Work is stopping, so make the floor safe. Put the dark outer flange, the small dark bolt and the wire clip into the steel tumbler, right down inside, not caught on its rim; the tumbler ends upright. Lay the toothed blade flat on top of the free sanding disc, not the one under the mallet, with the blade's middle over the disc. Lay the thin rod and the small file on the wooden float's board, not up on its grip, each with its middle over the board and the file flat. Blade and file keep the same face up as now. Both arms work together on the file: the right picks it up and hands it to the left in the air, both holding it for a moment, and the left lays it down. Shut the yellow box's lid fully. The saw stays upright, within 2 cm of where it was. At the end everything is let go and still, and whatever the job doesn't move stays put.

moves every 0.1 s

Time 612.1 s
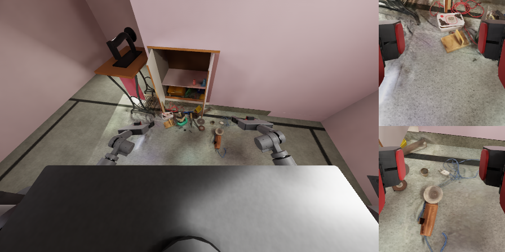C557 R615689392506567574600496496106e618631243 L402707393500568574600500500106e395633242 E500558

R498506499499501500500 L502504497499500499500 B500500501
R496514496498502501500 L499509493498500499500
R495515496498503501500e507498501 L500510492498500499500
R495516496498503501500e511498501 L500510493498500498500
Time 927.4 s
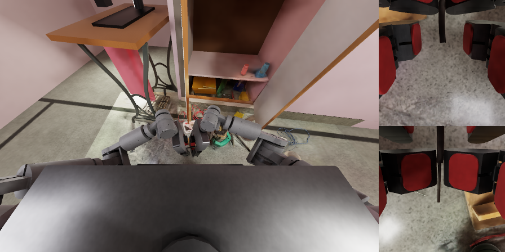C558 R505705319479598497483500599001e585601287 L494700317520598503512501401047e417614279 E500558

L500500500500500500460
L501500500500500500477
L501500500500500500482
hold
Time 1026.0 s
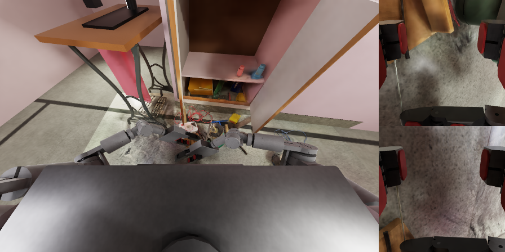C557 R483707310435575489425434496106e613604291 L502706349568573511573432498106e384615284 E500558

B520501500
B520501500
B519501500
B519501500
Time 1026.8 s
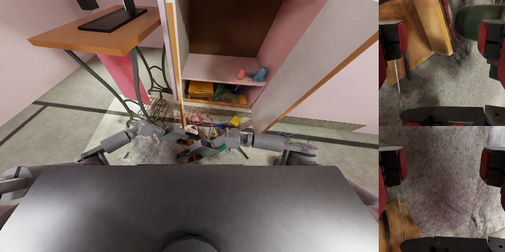C557 R487709309435575489425434497106e617605289 L507707347568573510573432497106e388616284 E500558

B515501500
B510501500
B505501500
hold
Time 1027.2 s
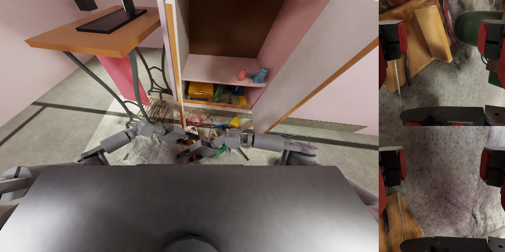C557 R488710307435575489425434497106e617606287 L507708345568573510573432497106e388617282 E500558

hold
hold
R501500502 L501502501
R502502504 L502503502
R502503504 L502503502
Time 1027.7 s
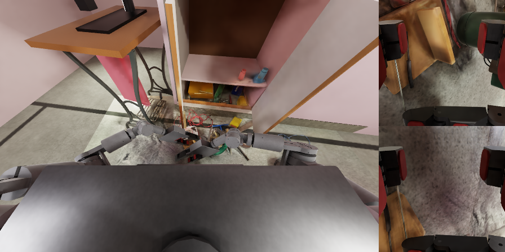C557 R488711307435575489425434497106e617606287 L507710346567573510574432497106e389617283 E500558

R502503504 L503503503
R501502503 L502503501
R500502501 L501502499
R499500499 L500501500
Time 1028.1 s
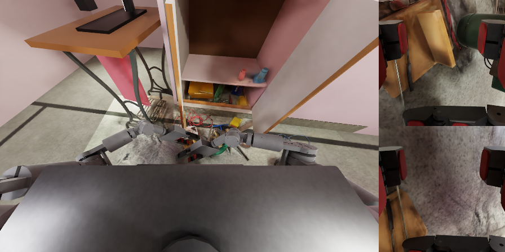C557 R489712308435575489425434497106e617606287 L507711347567573510574432497106e390617283 E500558

R499499497 L500501502
R500499496 L500501503
R501500496 L500500504
R501500496 L500499504
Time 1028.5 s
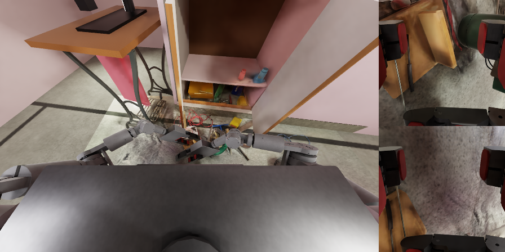C557 R489711308435575490425434496106e618606286 L507711347567573509574432498106e391616284 E500558

R500500495 L500499503
R500497495 L500497502
R500495493 L500495502
R501489486 L500490501
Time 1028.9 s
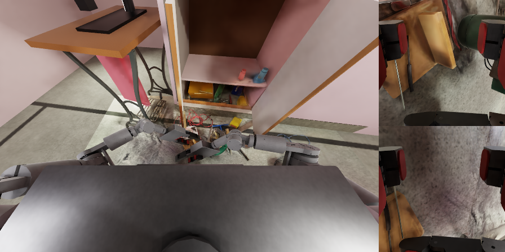C557 R489709306434575491425434496106e620607285 L507710348567573509574432499106e390616285 E500558

R503485479 L500485500
R503484478 L498482497
R503483479 L495483493
R503484481 L492485488
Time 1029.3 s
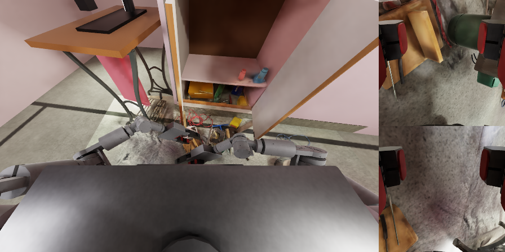C557 R489702296434575491425434496106e625607283 L507702346568573509573432499106e387615284 E500558

R503487483 L492486484
R502493490 L494494490
R500498498 L498500498
hold
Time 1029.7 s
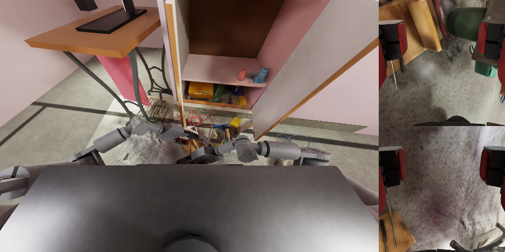C557 R489699293434575491425434495106e627607281 L505699343568573509573432498106e383616282 E500558

hold
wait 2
B496502500
B492503500
B487504500
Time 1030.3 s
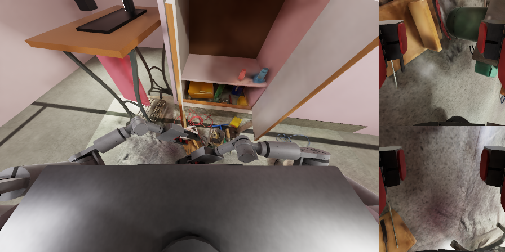C557 R489699292434575491425434496106e627607281 L505699342568573509573432498106e383616282 E500558

B483504500
B481504500
B481504500
B481505500
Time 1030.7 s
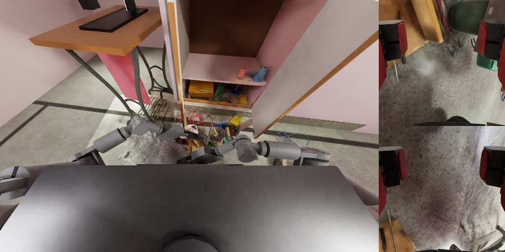C557 R489698293434575490425434496106e626606282 L504698344568573509573432498106e383615283 E500558

B481505500
B481505500
B480505500
B480505500
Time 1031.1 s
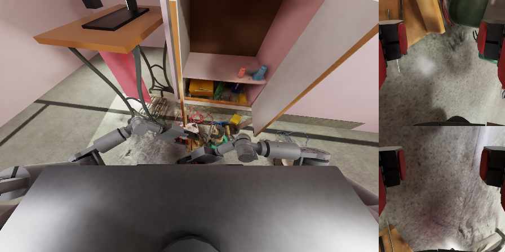C558 R491702290435575489425434494106e629610283 L505701341567573511573432500106e385619277 E500558

B480504500
B480504500
B481504500
B481505500
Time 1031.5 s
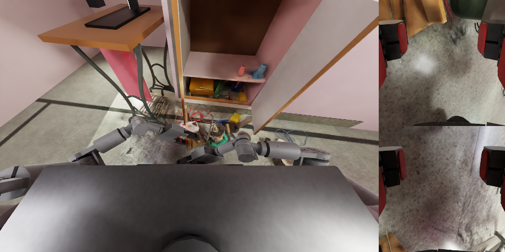C558 R490698292434575490425434495106e627606282 L505698342568573510573432499106e384616280 E500558

B481505500
B481505500
B480505500
B480505500
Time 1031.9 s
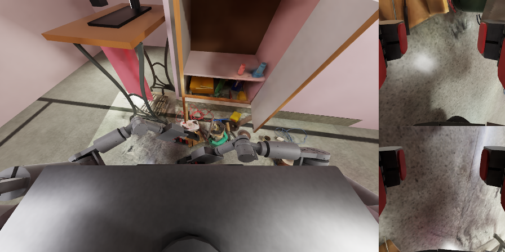C557 R489699291434575490425434496106e626608281 L504699342568573509573432499106e383617281 E500558

B480505500
B481505500
B481504500
B481504500
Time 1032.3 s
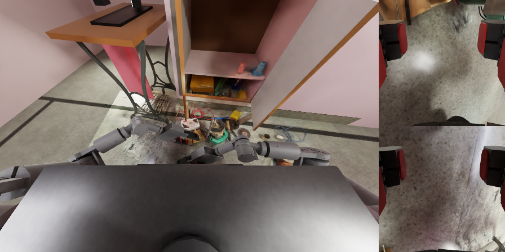C557 R487700293434575490425434495106e625608283 L503699343568573509573432499106e381617282 E500558

B481504500
B481505500
B480505500
B480505500
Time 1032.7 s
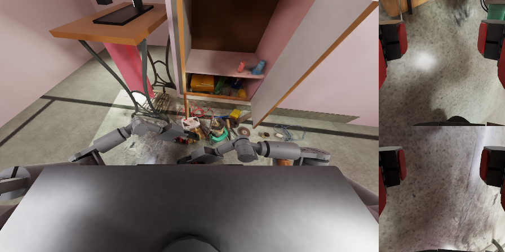C558 R488700290434575491425434496106e625608278 L504700340568573509573432498106e382617280 E500558

B480505500
B481505500
B481505500
B481504500
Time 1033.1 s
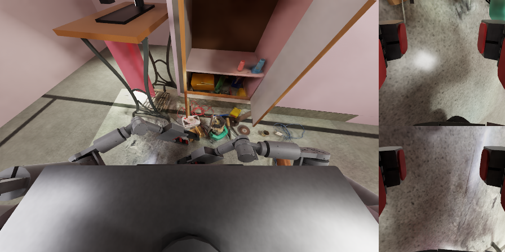C557 R489703296434575489425434495106e627611287 L504703346568573510573432500106e383620284 E500558

B486503500
B490502500
B495502500
hold
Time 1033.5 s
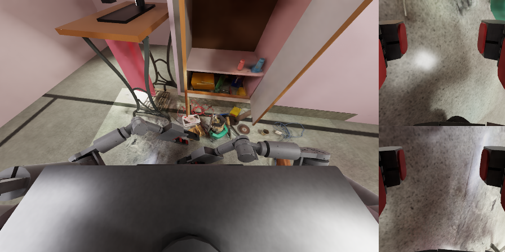C558 R490701291434575491425434496106e628609280 L506701341568573509573432498106e384618281 E500558

hold
hold
hold
hold
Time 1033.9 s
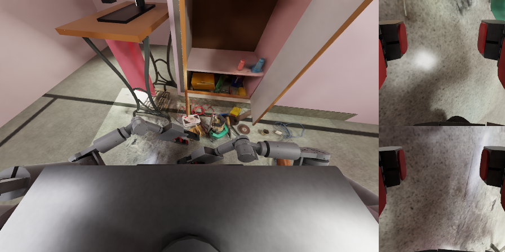C558 R490701291434575491425434496106e628609280 L506701341568573509573432498106e384618281 E500558

hold
hold
hold
hold
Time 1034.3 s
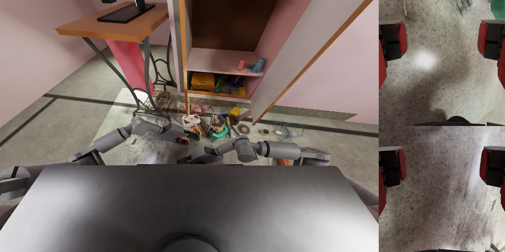C558 R490701291434575491425434496106e628609280 L506701341568573509573432498106e384618281 E500558

hold
hold
hold
hold
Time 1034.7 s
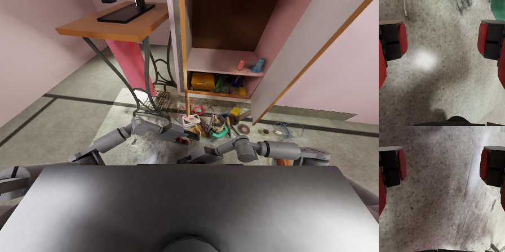C558 R490701291434575491425434496106e628609280 L506701341568573509573432498106e384618281 E500558

done
